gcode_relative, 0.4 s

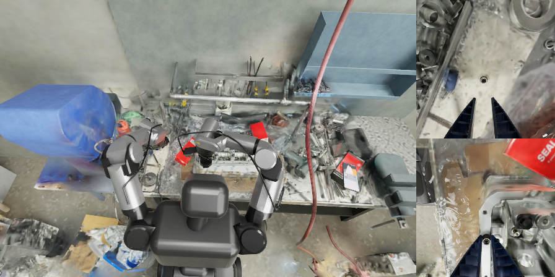R 347 -25 153, 0 0 -100, 100 4 0, 12. L 475 260 53, 23 11 -97, 45 -89 0, 20. Camera -169 -48 1207, 53 2 -85, 5 -100 1

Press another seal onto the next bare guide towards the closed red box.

T1 G91 G1 X-0.8 Y-0.7 Z46.0 A-0.1 B0.3 C0.1 S0.0
T2 G91 G1 X0.0 Y0.0 Z0.0 A0.0 B0.0 C0.0 S20.2
